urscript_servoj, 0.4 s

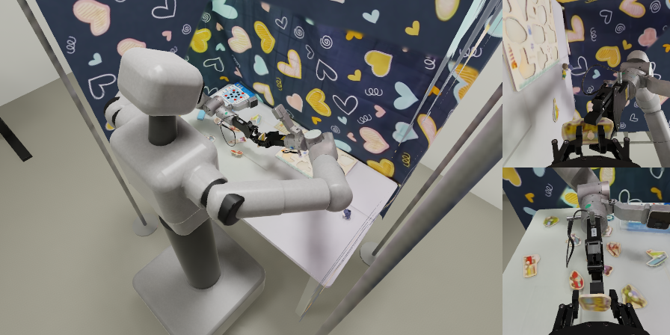R joints 77 34 -105 -74 66 -5 48, 424 31 136, -12 88 -46, 99 10 -7, 41. L joints -65 45 106 -69 -128 39 -53, 427 54 126, 8 -99 -7, -6 -7 100, 21. Camera -247 -557 1118, 43 42 -80, 70 -72 0
servoj([1.3386, 0.5901, -1.8311, -1.3001, 1.1506, -0.0803, 0.8414]) # right
rq_move(104) # right
servoj([-1.1392, 0.7907, 1.8495, -1.2108, -2.2346, 0.6810, -0.9259]) # left
rq_move(178) # left

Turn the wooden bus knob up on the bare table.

servoj([1.3380, 0.5899, -1.8311, -1.2990, 1.1504, -0.0804, 0.8425]) # right
rq_move(255) # right
servoj([-1.1343, 0.7903, 1.8404, -1.2259, -2.2447, 0.6751, -0.9062]) # left
rq_move(255) # left
